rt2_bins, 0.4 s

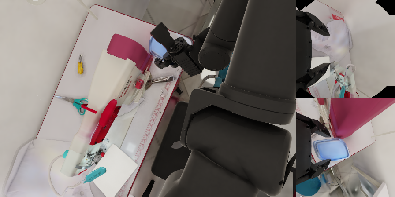R 244 -430 69, 47 -20 -86, -38 -93 0, 92. L 272 332 214, 80 -22 -56, -26 -96 0, 108. Camera 96 -239 816, 18 3 -98, -90 -40 -18

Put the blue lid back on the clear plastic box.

0 129 128 128 128 127 128 72 128 128 128 128 128 128 0
